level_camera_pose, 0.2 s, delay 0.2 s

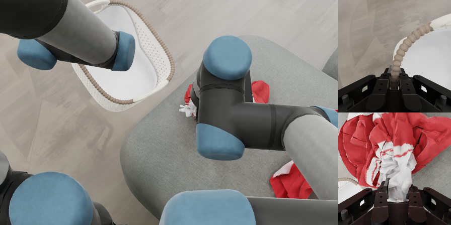R 67 767 439, -9 97 21, 4 21 -98, 23. L -268 803 650, -15 97 21, 87 2 49, 7. Camera 812, 0 87 49, 100 0 0
R517692360491597521504521402023 L433701412485597521587502549007

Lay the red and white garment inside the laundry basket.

R516676360491597521504521402000 L433701412485597521587502549000
